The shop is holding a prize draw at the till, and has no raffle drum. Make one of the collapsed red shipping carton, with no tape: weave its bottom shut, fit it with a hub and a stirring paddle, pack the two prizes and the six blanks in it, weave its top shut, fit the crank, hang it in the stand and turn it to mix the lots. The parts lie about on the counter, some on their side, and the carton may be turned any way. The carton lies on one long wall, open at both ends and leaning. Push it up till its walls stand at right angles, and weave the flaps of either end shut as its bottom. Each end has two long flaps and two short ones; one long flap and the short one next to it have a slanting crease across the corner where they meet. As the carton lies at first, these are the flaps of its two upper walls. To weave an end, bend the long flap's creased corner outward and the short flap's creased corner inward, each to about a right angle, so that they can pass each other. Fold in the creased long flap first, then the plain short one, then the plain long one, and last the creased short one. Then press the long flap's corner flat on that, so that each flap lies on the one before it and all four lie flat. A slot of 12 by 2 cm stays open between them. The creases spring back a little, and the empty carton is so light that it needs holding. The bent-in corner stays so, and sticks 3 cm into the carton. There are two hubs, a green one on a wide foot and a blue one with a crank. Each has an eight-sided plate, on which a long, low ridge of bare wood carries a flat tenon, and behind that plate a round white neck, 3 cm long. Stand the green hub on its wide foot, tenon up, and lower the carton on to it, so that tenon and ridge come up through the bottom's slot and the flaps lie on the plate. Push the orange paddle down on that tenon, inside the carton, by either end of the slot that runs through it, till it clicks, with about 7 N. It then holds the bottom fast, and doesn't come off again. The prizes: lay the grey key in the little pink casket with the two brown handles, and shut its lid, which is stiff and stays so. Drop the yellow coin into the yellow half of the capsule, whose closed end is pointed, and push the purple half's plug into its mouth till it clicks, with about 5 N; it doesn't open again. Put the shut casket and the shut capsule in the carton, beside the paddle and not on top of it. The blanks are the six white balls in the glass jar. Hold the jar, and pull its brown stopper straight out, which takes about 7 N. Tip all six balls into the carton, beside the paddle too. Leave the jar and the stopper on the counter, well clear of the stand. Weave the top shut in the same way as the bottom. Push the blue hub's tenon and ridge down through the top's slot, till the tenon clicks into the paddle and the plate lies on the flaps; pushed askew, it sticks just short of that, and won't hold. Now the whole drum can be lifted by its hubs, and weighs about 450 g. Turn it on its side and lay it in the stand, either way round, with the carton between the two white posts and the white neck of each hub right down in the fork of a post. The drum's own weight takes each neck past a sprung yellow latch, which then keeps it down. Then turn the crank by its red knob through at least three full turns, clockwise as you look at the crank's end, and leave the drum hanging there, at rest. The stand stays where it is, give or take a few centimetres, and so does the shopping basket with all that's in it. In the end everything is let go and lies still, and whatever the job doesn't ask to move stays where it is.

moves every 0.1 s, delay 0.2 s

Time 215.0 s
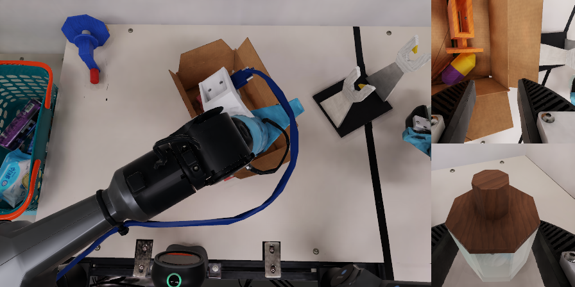C574 R623661310531541586594500466066 L518629290534587537582454535043

L500498499
hold
hold
hold
hold
